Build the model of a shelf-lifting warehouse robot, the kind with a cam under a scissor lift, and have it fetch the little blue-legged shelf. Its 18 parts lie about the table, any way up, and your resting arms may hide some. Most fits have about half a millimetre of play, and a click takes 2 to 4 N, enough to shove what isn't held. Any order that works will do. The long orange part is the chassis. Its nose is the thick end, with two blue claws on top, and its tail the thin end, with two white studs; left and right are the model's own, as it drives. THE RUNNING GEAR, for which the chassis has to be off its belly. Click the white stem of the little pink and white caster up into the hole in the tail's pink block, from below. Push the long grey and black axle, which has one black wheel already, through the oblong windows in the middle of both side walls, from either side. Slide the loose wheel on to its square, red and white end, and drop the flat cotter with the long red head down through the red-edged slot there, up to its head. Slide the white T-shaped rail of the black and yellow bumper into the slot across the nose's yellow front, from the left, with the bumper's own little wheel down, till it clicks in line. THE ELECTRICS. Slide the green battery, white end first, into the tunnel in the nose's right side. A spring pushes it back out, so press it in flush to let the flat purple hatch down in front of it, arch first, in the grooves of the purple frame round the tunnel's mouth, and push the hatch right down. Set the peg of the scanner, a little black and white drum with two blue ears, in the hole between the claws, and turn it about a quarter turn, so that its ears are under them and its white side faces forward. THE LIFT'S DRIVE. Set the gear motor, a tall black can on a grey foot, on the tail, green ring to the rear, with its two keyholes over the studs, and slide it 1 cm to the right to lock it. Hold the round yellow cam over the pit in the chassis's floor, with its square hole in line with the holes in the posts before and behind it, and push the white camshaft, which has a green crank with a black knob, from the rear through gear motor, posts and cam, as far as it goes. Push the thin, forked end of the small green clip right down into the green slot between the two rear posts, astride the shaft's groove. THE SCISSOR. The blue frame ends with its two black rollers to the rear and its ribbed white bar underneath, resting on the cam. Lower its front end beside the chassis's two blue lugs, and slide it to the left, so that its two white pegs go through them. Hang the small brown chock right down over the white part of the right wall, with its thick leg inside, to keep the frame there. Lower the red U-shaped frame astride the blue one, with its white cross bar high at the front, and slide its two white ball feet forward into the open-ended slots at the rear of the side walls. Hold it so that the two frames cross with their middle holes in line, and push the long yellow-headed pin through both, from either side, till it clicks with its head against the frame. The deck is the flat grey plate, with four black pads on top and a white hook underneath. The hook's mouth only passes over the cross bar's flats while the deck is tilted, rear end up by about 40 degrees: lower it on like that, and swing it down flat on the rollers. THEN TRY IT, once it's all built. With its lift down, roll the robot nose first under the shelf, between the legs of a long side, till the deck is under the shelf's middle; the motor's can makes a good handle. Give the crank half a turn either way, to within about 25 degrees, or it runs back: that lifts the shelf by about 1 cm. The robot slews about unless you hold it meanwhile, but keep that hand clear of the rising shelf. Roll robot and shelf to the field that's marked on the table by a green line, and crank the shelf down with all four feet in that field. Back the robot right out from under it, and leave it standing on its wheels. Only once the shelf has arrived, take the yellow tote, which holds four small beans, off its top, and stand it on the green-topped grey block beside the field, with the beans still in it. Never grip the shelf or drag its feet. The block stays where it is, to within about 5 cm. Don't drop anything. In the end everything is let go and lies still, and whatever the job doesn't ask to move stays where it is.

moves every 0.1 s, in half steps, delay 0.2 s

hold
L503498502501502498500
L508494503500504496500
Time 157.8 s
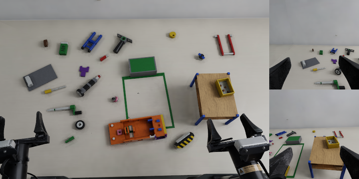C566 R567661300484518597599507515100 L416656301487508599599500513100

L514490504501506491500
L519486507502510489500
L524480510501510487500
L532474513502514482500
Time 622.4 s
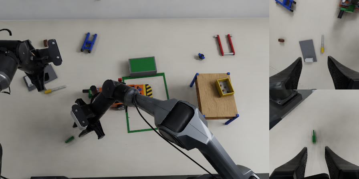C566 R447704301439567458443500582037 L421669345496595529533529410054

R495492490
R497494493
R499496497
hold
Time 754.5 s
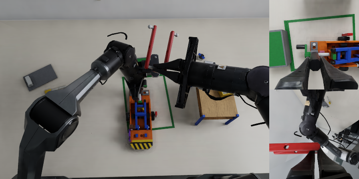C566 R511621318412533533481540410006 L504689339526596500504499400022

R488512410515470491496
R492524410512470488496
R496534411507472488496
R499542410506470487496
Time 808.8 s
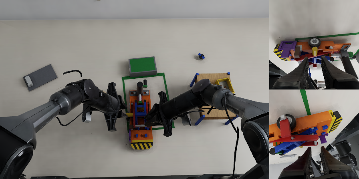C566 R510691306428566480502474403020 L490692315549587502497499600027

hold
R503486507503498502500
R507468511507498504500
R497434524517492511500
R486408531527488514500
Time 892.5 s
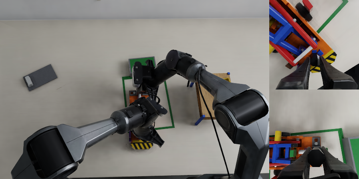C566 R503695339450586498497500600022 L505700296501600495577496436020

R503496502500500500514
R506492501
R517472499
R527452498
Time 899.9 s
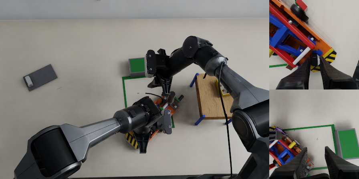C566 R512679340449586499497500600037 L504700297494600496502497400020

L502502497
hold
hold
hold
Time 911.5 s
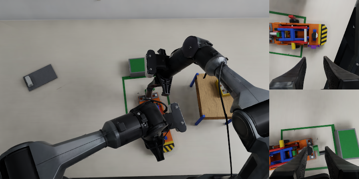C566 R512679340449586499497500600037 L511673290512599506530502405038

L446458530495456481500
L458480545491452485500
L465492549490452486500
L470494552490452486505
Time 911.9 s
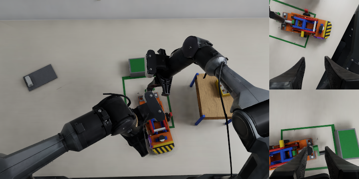C566 R512679340449586499497500600037 L499663292520598509547499412041

L470496552490452486505
L470494552490450486500
L469496554491450488500
L469496554491450488500
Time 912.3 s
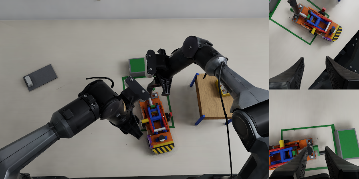C566 R512679340449586499497500600037 L492663300520598508569492428045

L467500553491450488500
L466502552490450486505
L464504551490452486505
L462504550490452486505
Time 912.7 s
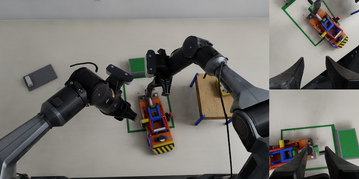C566 R512679340449586499497500600037 L486663308522597509585485449046

L462504550490452486500
L461504549490450486500
L459504547490450486500
L457504546491450488500
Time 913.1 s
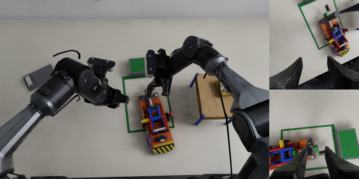C566 R512679340449586499497500600037 L479663315524597509594479474052

L455504545492450486500
L455504543492450486506
L453504542492450486506
L451504540492452486506
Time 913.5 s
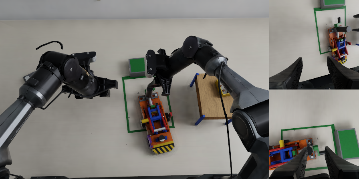C566 R512679340449586499497500600037 L471664321526596511596473501053

L449504541492452486500
L448504538491452485500
L446502537491450485500
L447502536492450486505
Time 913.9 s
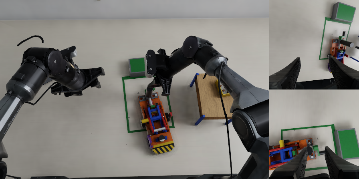C566 R512679340449586499497500600037 L462665326528595513591469528060

L447502533492450486505
L443504531493450484505
L442504530493450484500
L442504530493450484500
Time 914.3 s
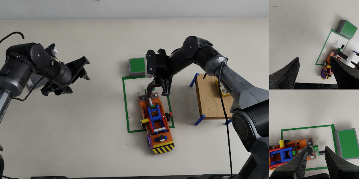C566 R512679340449586499497500600037 L453665331530594515578466552065

L440502529493452484500
L439502526493452484500
L438502525493450484500
L437504522493450484500
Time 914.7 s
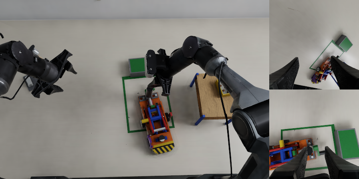C566 R512679340449586499497500600037 L443665334532593519559465572067

L438504520494450482500
L437504518496450483500
L436502517496450483500
L434502516496452483500
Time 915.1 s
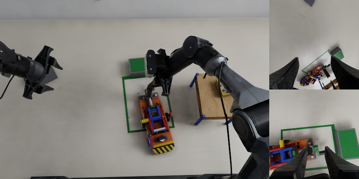C566 R512679340449586499497500600037 L432666336534591523536465587067

L432502515496452483500
L433504510496450483500
L432504507496450483500
L432504507497450482500
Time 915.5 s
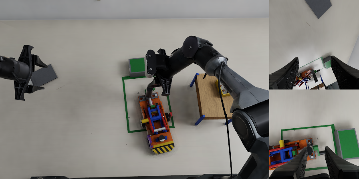C566 R512679340449586499497500600037 L422666337534590528510467594067

L431506509497450482500
L426514513495452481500
L423522518493452481500
L429536531492462483500
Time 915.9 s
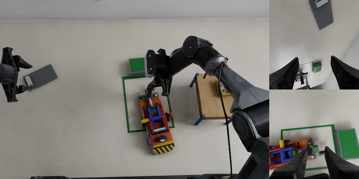C566 R512679340449586499497500600037 L411667337534588533482471594067

L435546544491470485500
L441550550492478486500
L446558549493482489500
L453562546493486489500
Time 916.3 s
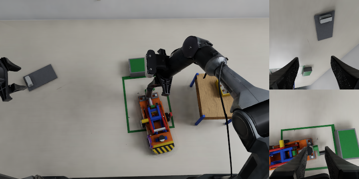C566 R512679340449586499497500600037 L401675340535588532462482591067

L455566545492486490500
L466544536497490493500
L469540530497490493500
L472538527499490494500
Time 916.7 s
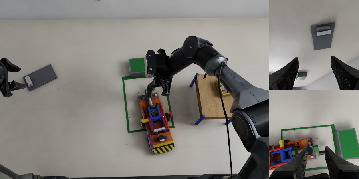C566 R512679340449586499497500600037 L395686346539588528456491589067

L472540527499490494500
L475538522499490494500
L478524520499492497500
L480516518501492498500
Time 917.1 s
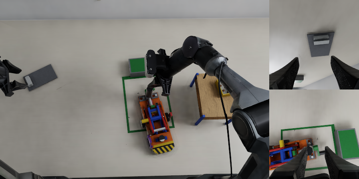C566 R512679340449586499497500600037 L392694348541587526453496588067

L481514519501494498500
L483514516501494498500
L484514514501494498500
L485512512501494498500
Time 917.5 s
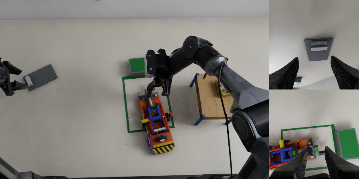C566 R512679340449586499497500600037 L390698350542587525452498587067

L485512512501494498500
L484512511501494498500
L486506510503494499500
L488502509503496499500
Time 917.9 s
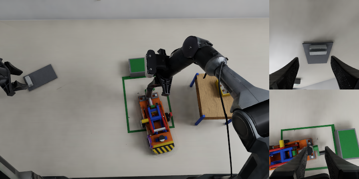C566 R512679340449586499497500600037 L389700351543587524451500587067

L489498510504496500500
L489496510504496500500
L490496508504496500500
L490496508504496500500
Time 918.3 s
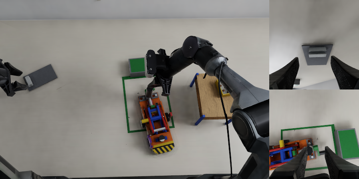C566 R512679340449586499497500600037 L389701351543587524450501587067

L492496509
L493498507
L495498504
hold
hold
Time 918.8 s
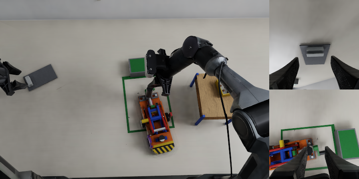C566 R512679340449586499497500600037 L388701352542587526449499586067

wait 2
L509512505500502500493
L513522510500502500493
L514524511
L517522511
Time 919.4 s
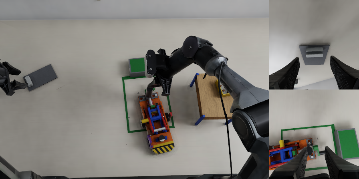C566 R512679340449586499497500600037 L387702352542587526448499586063

L519518507
L517518506
L517518503
L519520500
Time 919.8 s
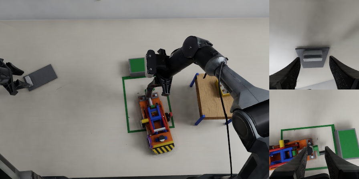C566 R512679340449586499497500600037 L388705354542587527448498586061

L519518500
L520518498
L517514496
L515510495
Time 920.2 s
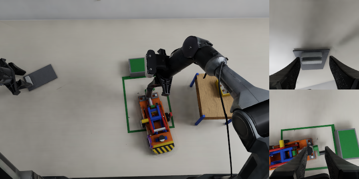C566 R512679340449586499497500600037 L389707355541587527448498586061

L512508496497504498460
L512506496497504498460
L512506496497502498460
L512504496498502499460
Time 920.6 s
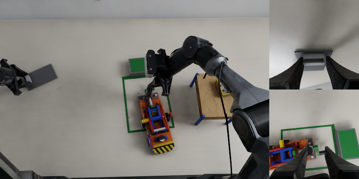C566 R512679340449586499497500600037 L390708355542587527448498586044

L509504496498502499460
L509504496498502499460
L509504496
L508504495
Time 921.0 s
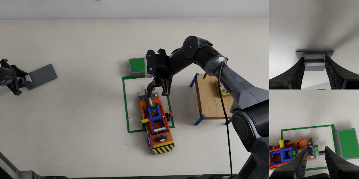C566 R512679340449586499497500600037 L390708355542587527448498586042

L505504496
L505504496
L503504495
L503504495
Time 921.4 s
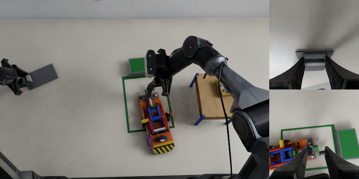C566 R512679340449586499497500600037 L391708355542587527449498586042

L502504497
L500502496
L500502496
R496492495496506502500 L501494498
R490484489492514505500 L502484501
R486474482486522510500 L501468503502502504490
R483464475484528514500 L499452502505506508490
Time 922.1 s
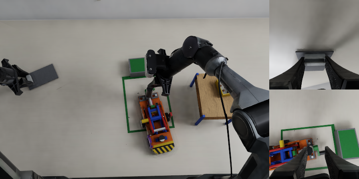C566 R512679340449586499498500600037 L391708355542587526449499586042

R480458471481534516500 L490444505511512521490
R480456469477536519500 L479438511518516532490
R479456466474536519508 L476440516522520540490
R477456465474536519508 L471442520525522544490
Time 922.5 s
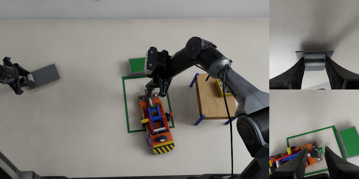C566 R511674337444583500513509599037 L393704354540588525454496589042

R479456466474536519512 L469440523526522545490
R480456464472536518509 L470438522526524545490
R480456464471536520512 L472436523528524546490
R482458465471536520508 L474432524528524546490
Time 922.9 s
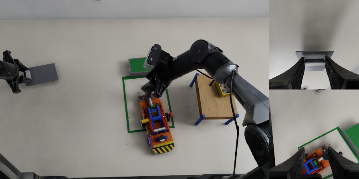C566 R508667332437578500531525592050 L393698356527592529469480593042

R483458466471534520512 L475430525528524546490
R483458466471534520508 L477426526528524543490
R485458467471532520512 L479426527528524543490
R485458467469532520508 L481426526528524543490
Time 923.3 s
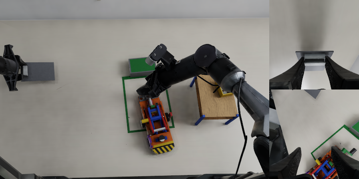C566 R506661327430571501545543579065 L392692357513592536489465593042

R487458468469532520512 L484426526528526543490
R487458468469532520508 L484426526528526543490
R488460467467530519512 L489426526528528543490
R489460468467530519508 L490426527529528544490
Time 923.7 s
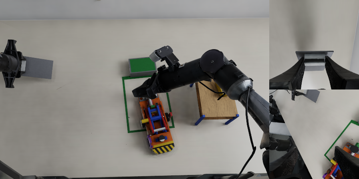C566 R504655322424564503552559561079 L393685359501590544510456589042

R489462468466528521508 L495424527529528544490
R491462469466528521500 L496424526528528543490
R491462469466526521500 L500420526529528541490
R494462468464526520500 L503420525529528541490
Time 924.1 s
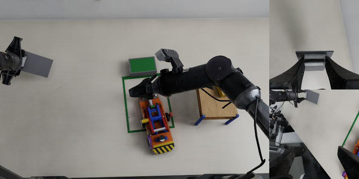C566 R503649317418557504554574540091 L395679361493584554534452581042

R494464468464526520500 L508418526529530541490
R494464468464524520500 L510416525529530541490
R496466469463524522500 L513414525531530541490
R497466470463524522500 L516412524531530541490
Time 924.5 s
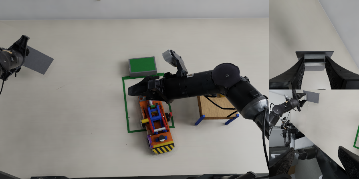C566 R502643312413550506550585517092 L398673363488577563556453568042

R498466468463522522500 L521412523532530539490
R498466468463522522500 L525410520532530539490
R500468469461520521500 L529410518533530537490
R500470469461520521500 L533408516533530537490
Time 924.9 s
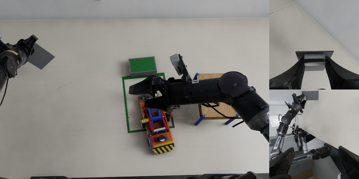C566 R502638308409541508541591493092 L403666365487567573576460552042

R501472472464518520500 L537408513533532537490
R501474475465516518500 L539408510533532537490
R501478479471514517500 L542408507535532535490
R503482480474510515500 L545408504535532535490
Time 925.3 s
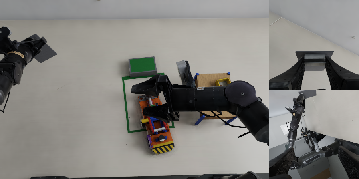C566 R502633303406534511529591470092 L410659366490557582590470533042

R501490487485506509500 L549408500536532534490
R500494493491504506500 L552408499536532534490
R500496496 L555408494537532532490
R500498496 L557410491537532532490
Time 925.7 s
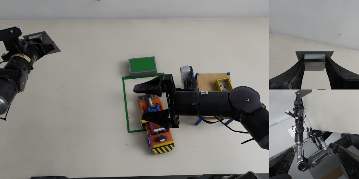C566 R502631301405529512521588458092 L419652365496546589598484512042

R500498496 L561412486538532530490
R500500496 L563412482538534530490
L566414477539534529490
L566414473539534529490
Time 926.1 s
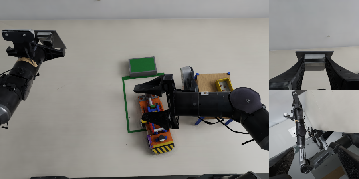C566 R502631301405528512520588457092 L429645362507534594600500493042

L569418468540534527490
L569418465540534527490
L570422459541534525490
L571424454541534525490
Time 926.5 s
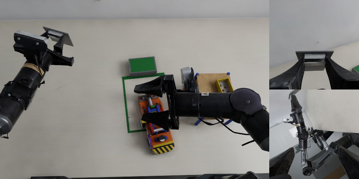C566 R502631301405528513520588456092 L440638358521523595595517475042

L571426450540534523490
L570428444540534523490
L548438461531524514490
L547444458532524513490
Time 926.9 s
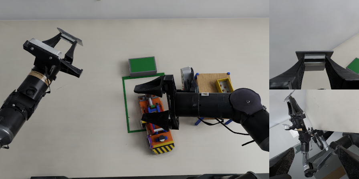C566 R502631301405528513520588456092 L452633350537513592585535461042

L552446450534526514490
L542450458529520511490
L546450453530524512490
L550452446532526513490
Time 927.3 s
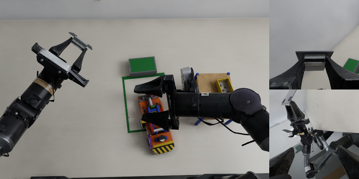C566 R502631301405528513520588456092 L460630344548507587576547454042

L540456454527522510490
L544458447529526511490
L548462441530528512490
L542464448528524508490
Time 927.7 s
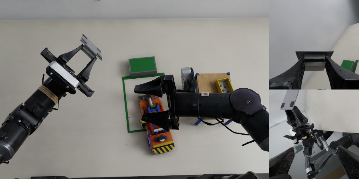C566 R502631301405528513520588457092 L468629337559503581565557451042

L543466442528526508490
L544468436530528509490
L537468443526526507490
L539472437526528507490
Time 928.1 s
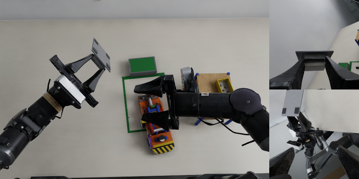C566 R502631301405528513520588457092 L475629328569500572554566448042

L540476431526530507490
L535476439525526506490
L534478434527528505490
L533478428527528505490
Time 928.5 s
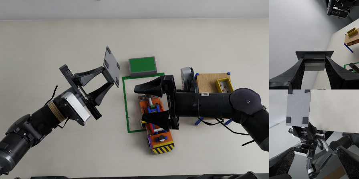C566 R502631301405528513520588457092 L482630319579499561542574447042

L529478434526526504490
L525478438522524502490
L519478446522522499490
L516476451520520498490
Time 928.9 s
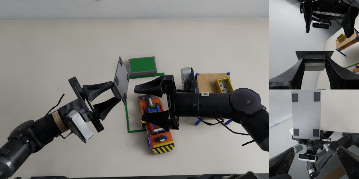C566 R502631301405528513520588457092 L487632308587498549530581449042

L514476459517516499490
L509474470514512497490
L506474475512510496490
L505474477512508496490
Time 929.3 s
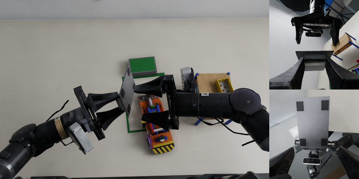C566 R502631301405528513520588457092 L490633302592497540524584452042

L503474476512508496490
L503476476512510496490
L505476477512510496490
L504476479512510496490
